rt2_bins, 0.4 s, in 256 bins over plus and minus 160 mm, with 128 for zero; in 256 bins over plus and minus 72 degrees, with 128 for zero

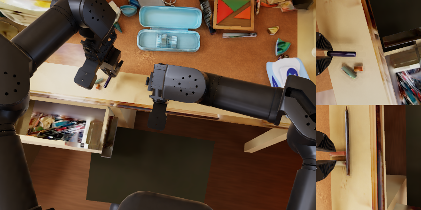R 480 33 48, 34 -2 -94, 6 100 0, 14. L 504 216 41, -1 -1 -100, 29 96 -1, 9. Camera 147 14 950, 28 4 -96, 13 -99 0

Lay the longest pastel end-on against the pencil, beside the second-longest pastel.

0 129 42 135 129 143 86 216 144 49 127 128 128 148 243
